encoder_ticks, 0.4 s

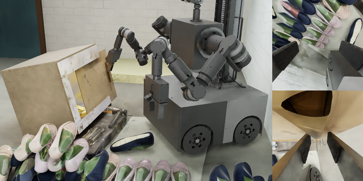R joints 133 -59 61 110 34 -122 -109, 379 -513 270, 27 -19 -94, -62 -79 -2, 32. L joints -135 -78 114 -103 -36 137 -39, 419 408 324, 1 2 -100, 1 -100 -2, 86. Camera 960 1612 909, -33 -88 -34, -94 35 0
3560,1382,2738,3304,2432,666,809,32,511,1156,3345,879,1635,3608,1601,86

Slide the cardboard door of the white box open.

3524,1417,2775,3329,2444,674,787,32,511,1156,3345,879,1635,3608,1601,86
